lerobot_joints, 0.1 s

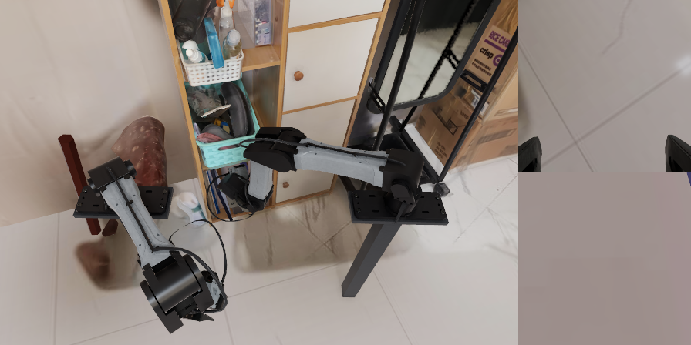R joints 65 193 105 35 33 36, 283 82 148, 71 23 -67, 31 -95 0, 50. L joints -143 183 39 81 -25 -31, -134 119 217, -7 -59 -81, -96 25 -9, 79. Camera -440 -9 1206, 61 1 -80, 2 -100 0
{"right_j1.pos": 64.9, "right_j2.pos": 193.4, "right_j3.pos": 105.2, "right_j4.pos": 35.1, "right_j5.pos": 32.9, "right_j6.pos": 35.9, "right_grip.pos": 51, "left_j1.pos": -143.1, "left_j2.pos": 182.9, "left_j3.pos": 38.5, "left_j4.pos": 81.2, "left_j5.pos": -25.0, "left_j6.pos": -30.7, "left_grip.pos": 80}

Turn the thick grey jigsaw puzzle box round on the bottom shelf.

{"right_j1.pos": 66.6, "right_j2.pos": 188.4, "right_j3.pos": 100.7, "right_j4.pos": 37.0, "right_j5.pos": 37.5, "right_j6.pos": 38.5, "right_grip.pos": 9, "left_j1.pos": -143.1, "left_j2.pos": 182.9, "left_j3.pos": 38.5, "left_j4.pos": 81.2, "left_j5.pos": -25.0, "left_j6.pos": -30.7, "left_grip.pos": 81}
